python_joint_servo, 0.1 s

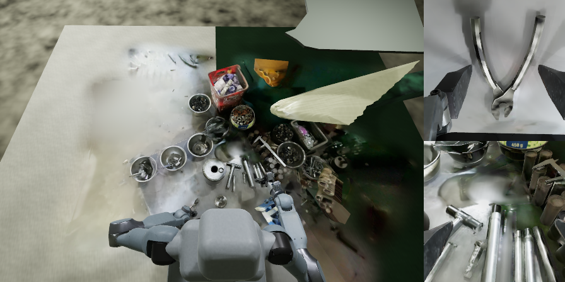R joints -94 54 37 107 27 -18 -14, 424 -314 237, 79 25 -56, 31 -95 0, 101. L joints 55 -38 49 -101 115 -24 37, 186 177 12, 23 -13 -97, 49 87 0, 67. Camera 60 46 1557, 41 -1 -91, -1 -100 1
right.servo_j([-1.648, 0.935, 0.650, 1.874, 0.477, -0.318, -0.245])
right.gripper.move(0.101)
left.servo_j([0.956, -0.660, 0.860, -1.771, 2.005, -0.426, 0.639])
left.gripper.move(0.067)

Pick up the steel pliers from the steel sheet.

left.servo_j([0.965, -0.647, 0.864, -1.776, 2.012, -0.413, 0.634])
left.gripper.move(0.068)
